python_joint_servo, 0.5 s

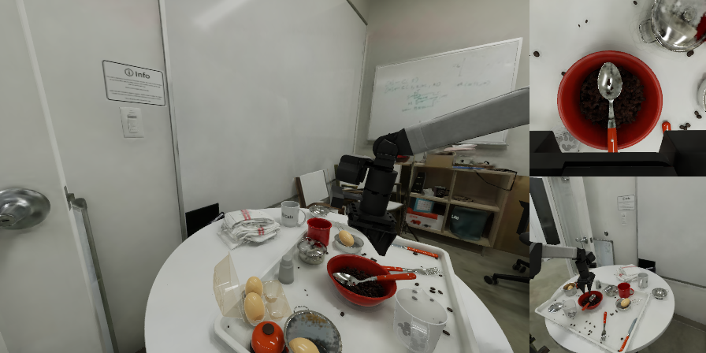R joints 3 142 119 -60 -1 -20, 463 12 143, 11 2 -99, 39 -92 3, 33. Camera 408 533 426, 62 -75 -24, -77 -64 1
arm.servo_j([0.055, 2.483, 2.069, -1.045, -0.009, -0.348])
arm.gripper.move(0.033)

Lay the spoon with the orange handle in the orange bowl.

arm.servo_j([0.031, 2.110, 1.715, -0.846, -0.056, -0.253])
arm.gripper.move(0.063)
